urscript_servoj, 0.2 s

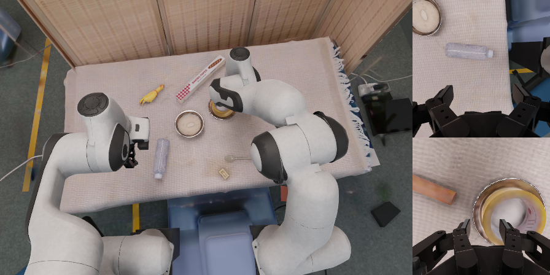R joints 11 34 2 -106 -2 141 130, 632 -112 67, 1 0 -100, -32 95 0, 44. L joints 0 -40 1 -154 -1 112 46, 325 252 302, -4 -1 -100, -100 -1 4, 85. Camera 75 6 1138, 32 1 -95, -3 -100 -2
servoj([0.1852, 0.5989, 0.0295, -1.8460, -0.0288, 2.4546, 2.2636]) # right
rq_move(124) # right
servoj([0.0020, -0.6917, 0.0102, -2.6892, -0.0089, 1.9628, 0.7957]) # left
rq_move(0) # left

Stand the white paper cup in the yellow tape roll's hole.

servoj([0.1791, 0.3371, 0.0075, -2.1946, -0.0072, 2.5313, 2.2785]) # right
rq_move(3) # right
